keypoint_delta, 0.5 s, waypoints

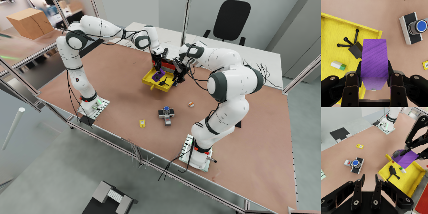R 117 785 832, -47 87 -12, -35 -7 93, 39. L -4 759 931, 21 96 -18, -21 -14 -97, 37. Camera 1069, 0 81 59, 100 0 0

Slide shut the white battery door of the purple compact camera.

R402522343572527528514509500 L519518507416512580415500502
